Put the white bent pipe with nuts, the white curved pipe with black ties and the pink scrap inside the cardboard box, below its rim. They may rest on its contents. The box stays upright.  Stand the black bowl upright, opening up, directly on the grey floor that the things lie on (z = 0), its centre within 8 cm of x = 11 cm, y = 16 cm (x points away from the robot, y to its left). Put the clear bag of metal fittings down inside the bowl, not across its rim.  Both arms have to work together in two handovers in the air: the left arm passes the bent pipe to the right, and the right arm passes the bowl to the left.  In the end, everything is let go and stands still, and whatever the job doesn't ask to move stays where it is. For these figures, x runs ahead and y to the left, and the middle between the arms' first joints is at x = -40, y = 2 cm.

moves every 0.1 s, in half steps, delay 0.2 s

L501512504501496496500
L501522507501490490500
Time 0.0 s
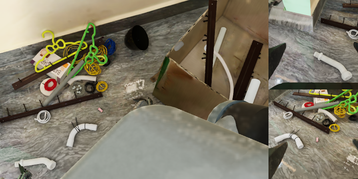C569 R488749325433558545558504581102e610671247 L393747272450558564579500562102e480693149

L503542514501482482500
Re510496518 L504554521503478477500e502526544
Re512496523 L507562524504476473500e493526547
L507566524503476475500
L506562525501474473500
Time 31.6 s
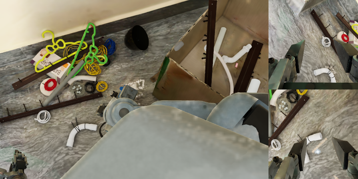C569 R469762322475593526586534461043e577696303 L402739283459571557533454582047e424676150

R445540474499496493500
R442538474497494492500
R445538477498494490500
R443536478500494492500e425516488
R443538475498494490500
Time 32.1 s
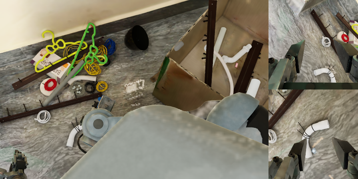C569 R454771316480595525589528464043e561703300 L402739283459571557533454582047e424676150

R469524483499496493500
R472520489500496494500
R470522488499496493500e454496516
R464522482499496493500e446494520
R479512496
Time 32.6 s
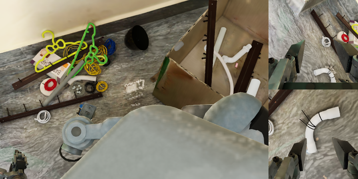C569 R444778311484596522592523467043e547705298 L402739283459571557533454582047e424676150

R484510493501496496500
R484512493
R482510490499496496500e471492519
R486510494e472490526
R486506500
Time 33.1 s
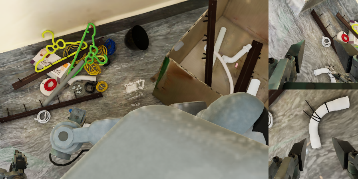C569 R439781308487597521593519469043e539704301 L402739283459571557533454582047e424676150

R490508499501498496500
R489508494
R486506494e478490517
R494506497e487492519
R499502504
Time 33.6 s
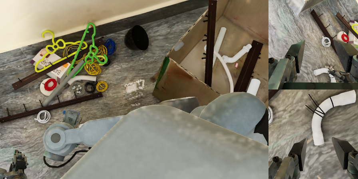C569 R436782307489597521594517470043e534703303 L402739283459571557533454582047e424676150

R503502506
hold
hold
hold
hold
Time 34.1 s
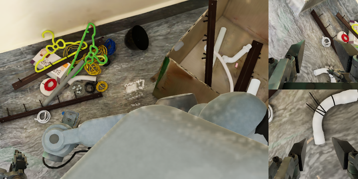C569 R436782308489597522594518470043e533702305 L402739283459571557533454582047e424676150

hold
R499516504499496499500
R494534509
R494548514501496499500
R493554513500494500500
R497550511e487494510
R500542508e486494511
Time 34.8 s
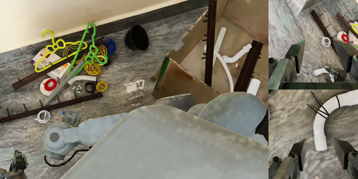C569 R434791310488597521595518474043e532702305 L402739283459571557533454582047e424676150

R497534511
R497534509
R497522500499500499460
R499508499499500499460
R499500499500500500467
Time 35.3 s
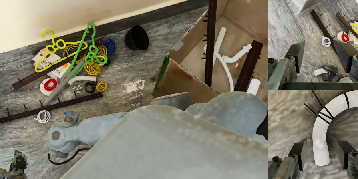C569 R434799312488597521595517474033e530701305 L402739283459571557533454582047e424676150

R499500499500498500478
R499500496500498500478
R499500496500500500478
R499482499
R499464499
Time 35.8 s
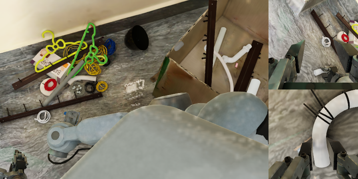C569 R434800312488597521595517475023e529701306 L402739283459571557533454582047e424676150

R497436500e507488535
R496420501e508484541
R490424502
R490438499
R497468500
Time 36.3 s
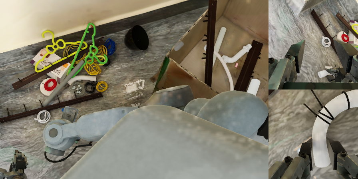C569 R434786312489597521595516474023e530699310 L402739283459571557533454582047e424676150

R499488501
hold
hold
R513486510500504506490
R524472518502508513490
R544450532502514521490
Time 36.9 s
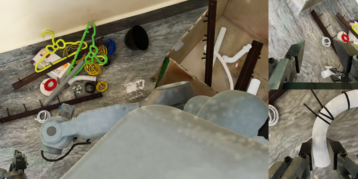C569 R434781313487597521595518474023e535698313 L402739283459571557533454582047e424676150

R556434538500518525490
R566422545502520527490
R568418542500518525490e626494480
R571416539500516523490e620492469
R574416539502516518490
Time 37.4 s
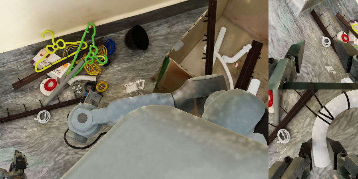C569 R449766324472592527584537461023e558696316 L402739283459571557533454582047e424676150

R574416542502514513490
R574416539502512510490e587474479
R575414540501510507490e580474472
R580418536500508503490
R578416540503506500490
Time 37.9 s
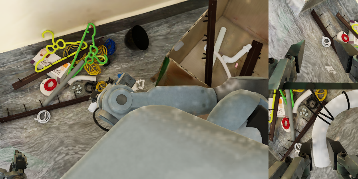C569 R467746334466589531575545452023e582689313 L402739283459571557533454582047e424676150

R577414539503506500490e564452504
R578414537503506500490e562450499
R580416539504506499490
R580418542503506497490
R578420540503506497490
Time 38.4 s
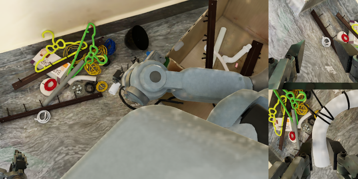C569 R487725344469589534572545448023e598677313 L402739283459571557533454582047e424676150

R573434540504506499490
R567450532503506497490e556436482
R565464530500506497490e552440475
R565470533
R568480533501504499490
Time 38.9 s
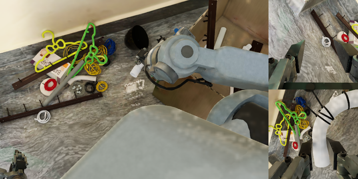C569 R504711352472589535571544445023e612663310 L402739283459571557533454582047e424676150

R568486530500506497490e536476443
R571494530499506496490e535466453
R573500535499506496490
R572510532497506497490
R571514530499506499490e525474446
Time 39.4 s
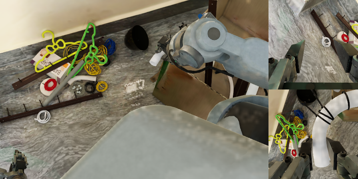C569 R520708359475590536571542443023e620657297 L402739283459571557533454582047e424676150

R570522529499506499490e526464456
R574528527497506494490
R570532526496506496490
R565532528496504499490
R567534526496504499490e510482470
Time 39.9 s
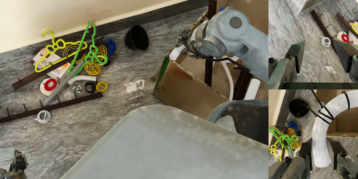C569 R536713366478591535570540440023e625653285 L402739283459571557533454582047e424676150

R570534526497506497490e510480476
R570536523496506496490
R567536523494506497490
R567534526496504499490
R567534526497504497490
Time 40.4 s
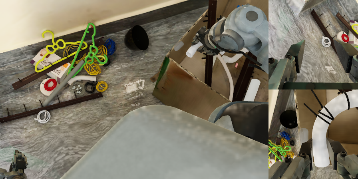C569 R551721372480593532569537437023e626651279 L402739283459571557533454582047e424676150

R568534525497506497490
R567534523497506497490
R570536523496504499490
R567536523494504497490e494516497
R568538522496506496490e493520499
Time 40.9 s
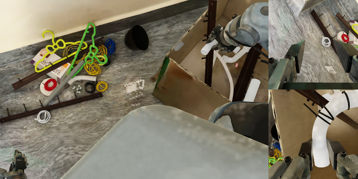C569 R566729378482594531568534435023e626651278 L402739283459571557533454582047e424676150

R561540523497506497490
R560544519
R558546518497504497490
R557548516497504497490
R555550515497504497490
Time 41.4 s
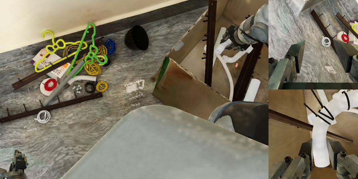C569 R581739383486595529567530432023e626653278 L402739283459571557533454582047e424676150

R555554512497504494490
R552554512497504494490
R547556509
R547558509497502497490
R547560507497504494490
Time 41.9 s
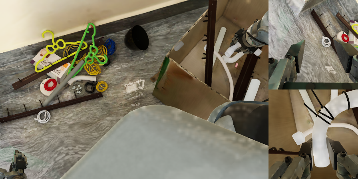C569 R593751386490596528566527430023e625655281 L402739283459571557533454582047e424676150

R544560507499504496490
R541562504499504496490e497498525
R542564502497504494490e497496528
R544564501497502494490
R545566500497502494490
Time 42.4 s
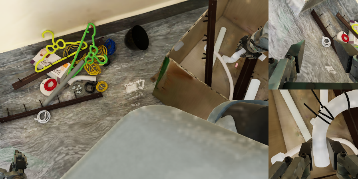C569 R603766388494596527565524428023e623657286 L402739283459571557533454582047e424676150

R542564502499502496490
R541562504499504496490
R534560502499504496490
R525552503e486512528
R518544504500502497490e489508526
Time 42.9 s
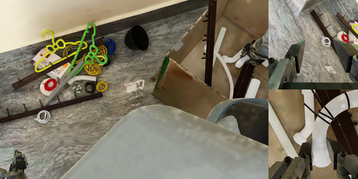C569 R613782389499597526565520427023e620660292 L402739283459571557533454582047e424676150

R516524501
R506520500
R503520506
R503524503
R504520501
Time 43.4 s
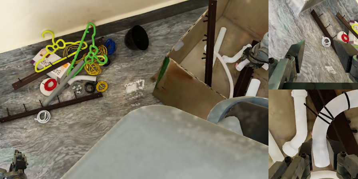C569 R616789389500597526565519426023e618663296 L402739283459571557533454582047e424676150

R503518500
R503518500e494500514
R500518500e496500516
R504514501
R501506501500500500522
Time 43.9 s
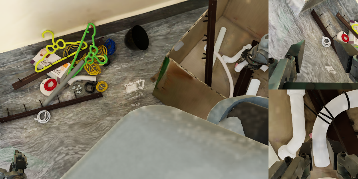C569 R616793390500597526565519426023e616665298 L402739283459571557533454582047e424676150

R503500500500500500522
R501498501500500500519
R501498501500500500506
hold
hold
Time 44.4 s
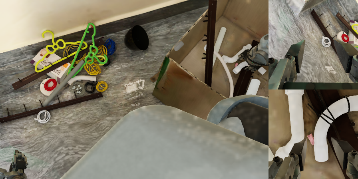C569 R616794390500597526565519426043e616664299 L402739283459571557533454582047e424676150

hold
R499480496
R499458493
R476430485510492498500
R455414478518486496500
R426414461524480495500
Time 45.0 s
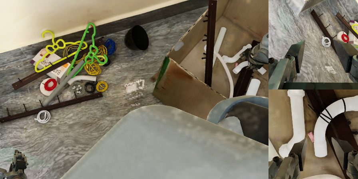C569 R615786389501596528565521427043e620660294 L402739283459571557533454582047e424676150

R415416458528478494500
R406418456530478495500
R405416457530478495500
R405416457530478495500
R405418457531478497500e505474424
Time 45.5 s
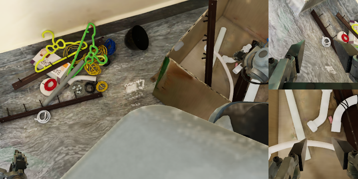C569 R598765381501586551578531447043e627648276 L402739283459571557533454582047e424676150

R406418461528480497500e499478432
R406420464525482497500
R404418478524482498500
R404422484521484498500
R404422498518488498500
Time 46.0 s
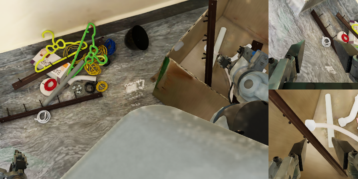C569 R576744374493570571588538470043e628643263 L402739283459571557533454582047e424676150

R401422510514492500500
R400424525513494501500
R400424536511496503500e491548541
R416438538507496501500e486550545
R424446538506498503500
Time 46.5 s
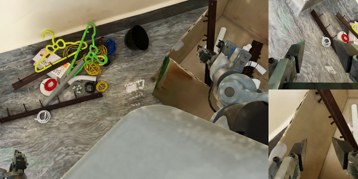C569 R555726378491561578590538480043e628645268 L402739283459571557533454582047e424676150

R432458535504496501500
R431466533504494501500
R432476535503494500500
R431482533501492499500
R432490535500490497500
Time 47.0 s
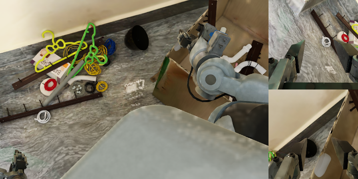C569 R538717386488559580591539485043e624654282 L402739283459571557533454582047e424676150

R432496535501488496500
R434506536501486496500
R435514532500486494500e470524560
R438522532501484493500e468524556
R437526530501482493500
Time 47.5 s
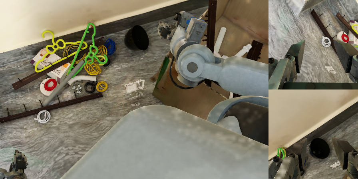C569 R522717394482559578594535495043e618659300 L402739283459571557533454582047e424676150

R441534529500482492500
R442536527500482492500
R442538527499480493500
R444538529499480493500
R447538529500482492500
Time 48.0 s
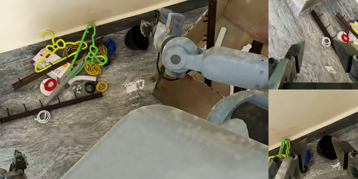C569 R507726401473561574595529511043e610664312 L402739283459571557533454582047e424676150

R445538527500480492500
R442540527500480492500
R445540527498482490500e454536522
R444540526497482492500
R442538527499482493500
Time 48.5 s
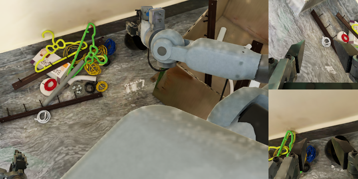C569 R493736407465565568594520528043e601669320 L402739283459571557533454582047e424676150

R445540527500480492500
R445544525498478490500
R452548526496474487500
R456550525496470484500
R475550520494468483500
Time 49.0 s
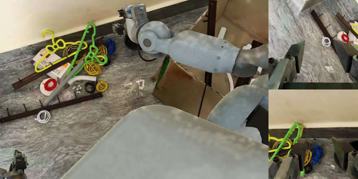C569 R479746412458569558587514547043e590673327 L402739283459571557533454582047e424676150

R486550511491468483500
R510544507491470480500
R525538503491470480500e489452545
R542532494490470479500e502440544
R556528488488470477500
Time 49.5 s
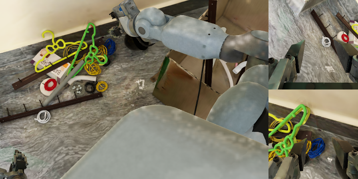C569 R477758413454580539571506570043e584669335 L402739283459571557533454582047e424676150

R562524482488470480500
R566522481490472482500
R542514491494486489500
R534512491494488489500e497466520
R534512485493482487500e495462523
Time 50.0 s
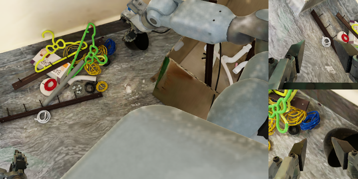C569 R491764409461589522554503584043e585658342 L402739283459571557533454582047e424676150

R544512492494482489500
R524506498497492494500
R520506497497494494500
R517506494497490494500
R521506496497492494500e493478513
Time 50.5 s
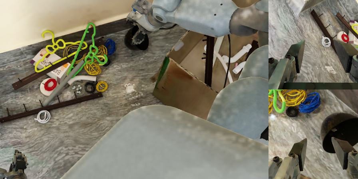C569 R498767405466593513544504590043e585652345 L402739283459571557533454582047e424676150

R517504497497494494500e493478513
R514502500499494496500
R511502500499494496500
R514504497499494496500
R511504497499494496500
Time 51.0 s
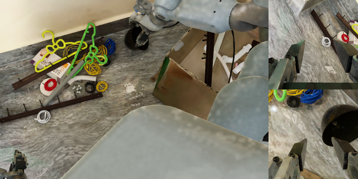C569 R502768404469595508539504592043e584650347 L402739283459571557533454582047e424676150

R507502499e494486509
Re494488509
R501498504
R499498504
hold
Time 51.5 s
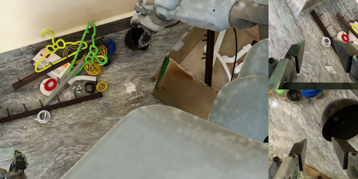C569 R504769403471596506536505593043e583648348 L402739283459571557533454582047e424676150

hold
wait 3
R494518506500504497494
R490534513499506496494
R483546514499508496491
R487550519499508496494
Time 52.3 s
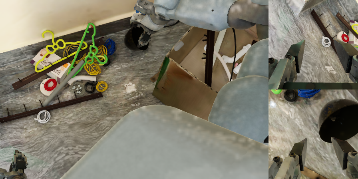C569 R503772405472596507538504592039e580650348 L402739283459571557533454582047e424676150

R490548513500506497495
R492542509e463514509
R493536504e466508509
R496536504
R497520503499500499468
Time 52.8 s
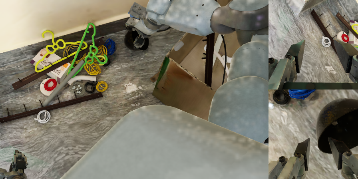C569 R500782407474596508542503591033e572656349 L402739283459571557533454582047e424676150

R499508499499500499468
R500500500500500500478
hold
hold
hold
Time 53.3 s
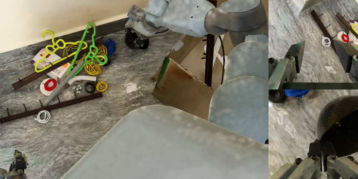C569 R499785408475596508542503591003e570656350 L402739283459571557533454582047e424676150

R499484499
R499466499
R499438501
R493418501
R492424500e527450510
R490440499e517456508
R496470499
